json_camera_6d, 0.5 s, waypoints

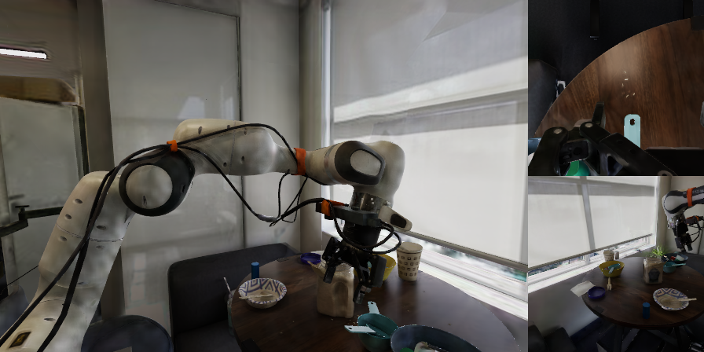R 166 252 560, -36 93 -11, -44 -7 89, 88. Camera 460, -1 -100 -8
{"arm": {"position": [0.166, 0.252, 0.560], "rotation": [-0.820, -0.372, -0.435, -0.444, -0.066, 0.894], "gripper": 0.088}}

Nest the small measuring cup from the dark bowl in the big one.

{"done": true}
